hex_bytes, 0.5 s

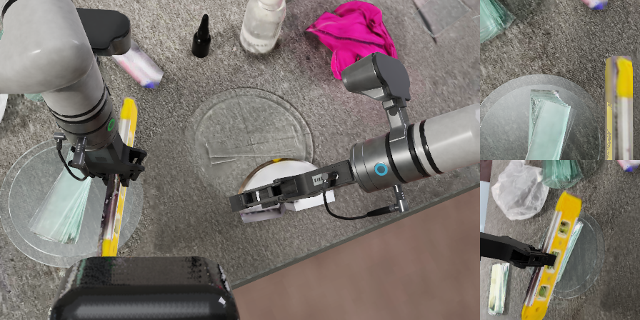R 124 700 268, -72 69 -5, 64 69 34, 61. L -47 746 307, 15 99 2, 99 -15 -7, 15. Camera 864, 13 90 41, 99 -15 0

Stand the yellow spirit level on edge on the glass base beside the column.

82695C6B67098F776F0017E87849EA97D78F94EFFF
